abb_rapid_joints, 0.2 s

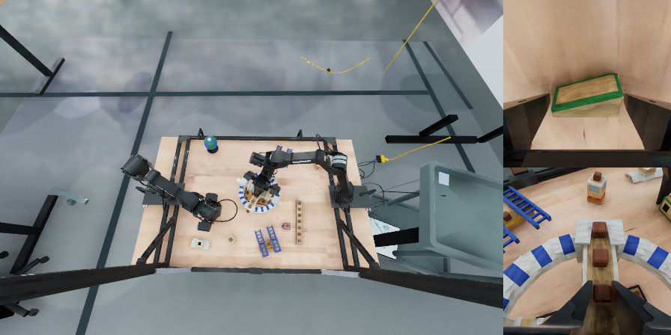R joints -13 119 86 -40 -47 -67, -17 2 111, -67 37 -64, 49 87 0, 13. L joints -26 84 33 -25 -6 -19, -102 228 17, -3 -26 -96, 99 -14 1, 80. Camera -290 22 1046, 41 1 -91, 2 -100 0
T_ROB_R: MoveAbsJ [-13.4,119.0,86.5,-40.0,-47.0,-66.7], vmax, fine, tool0;
T_ROB_R: g_MoveTo 13.4;
T_ROB_L: MoveAbsJ [-26.4,83.6,33.2,-25.2,-5.6,-19.2], vmax, fine, tool0;
T_ROB_L: g_MoveTo 79.6;

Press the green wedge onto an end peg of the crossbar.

T_ROB_R: MoveAbsJ [-13.4,118.9,86.3,-39.8,-47.0,-66.7], vmax, fine, tool0;
T_ROB_R: g_MoveTo 0.0;
T_ROB_L: MoveAbsJ [-26.3,83.6,33.1,-24.9,-5.6,-19.0], vmax, fine, tool0;
T_ROB_L: g_MoveTo 75.7;
